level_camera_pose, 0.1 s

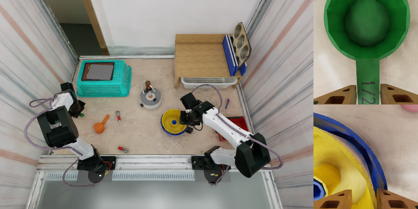R 147 872 373, -16 97 20, 98 17 -5, 20. L -479 914 448, -23 97 10, 41 0 91, 20. Camera 960, -1 88 48, 100 1 0
R537718343484597520598517495020 L380729362477597510541500591020

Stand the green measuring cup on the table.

R536715343485597520598517495020 L380727362478597509541501591000
